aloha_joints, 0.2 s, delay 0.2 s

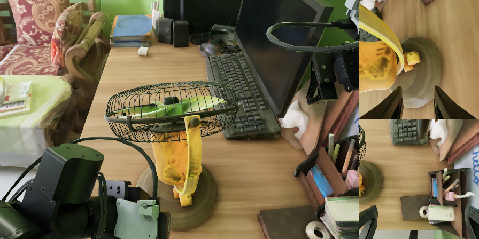R joints -13 78 98 -84 -7 -11, 277 -271 305, 45 2 -89, 1 -100 -2, 98. L joints -33 48 25 -19 16 65, 199 43 118, 44 -62 -65, -80 4 -59, 36. Camera -53 -11 560, 74 -1 -67, -2 -100 -1
[-0.581, 0.845, 0.437, -0.325, 0.281, 1.135, 0.37, -0.228, 1.363, 1.717, -1.471, -0.122, -0.196, 1.00]

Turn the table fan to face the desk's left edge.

[-0.297, 0.947, 0.315, 0.075, 0.864, 0.835, 0.36, -0.228, 1.363, 1.717, -1.471, -0.122, -0.196, 1.00]
